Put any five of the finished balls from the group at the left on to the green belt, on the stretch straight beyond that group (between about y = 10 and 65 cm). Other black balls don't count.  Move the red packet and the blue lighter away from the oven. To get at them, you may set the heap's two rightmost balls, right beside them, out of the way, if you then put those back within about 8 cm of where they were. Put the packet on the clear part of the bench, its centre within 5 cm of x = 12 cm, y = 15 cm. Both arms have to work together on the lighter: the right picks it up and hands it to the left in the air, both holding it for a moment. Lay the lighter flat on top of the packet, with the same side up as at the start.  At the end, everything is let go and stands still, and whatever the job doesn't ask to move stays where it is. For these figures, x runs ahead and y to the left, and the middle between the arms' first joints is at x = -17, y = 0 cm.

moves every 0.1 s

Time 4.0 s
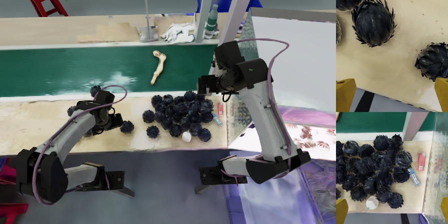C561 R544639357497588548600501505095 L430694339492597521592500538085

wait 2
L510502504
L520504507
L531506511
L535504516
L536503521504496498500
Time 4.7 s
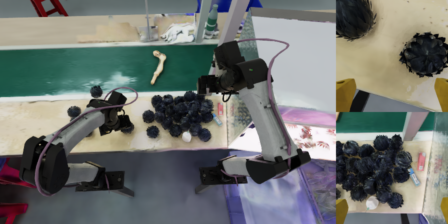C561 R544639357497588548600501505095 L438698338491598517594502535085

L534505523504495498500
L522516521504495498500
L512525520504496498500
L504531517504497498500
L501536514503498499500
